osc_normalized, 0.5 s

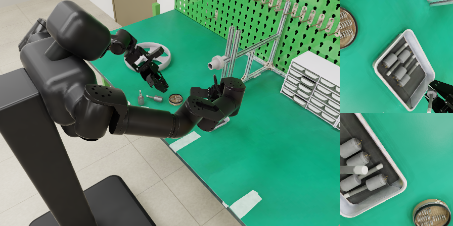R 590 -100 101, 14 44 -89, 53 72 44, 21. L 487 131 113, 41 -60 -69, -71 -68 16, 11. Camera -158 -785 1059, 42 57 -71, 81 -59 0

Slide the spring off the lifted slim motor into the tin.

[0.076, -0.080, -0.056, -0.319, -0.383, 0.289, 1.00, 0.001, 0.037, -0.118, 0.331, 0.209, 0.305, 1.00]
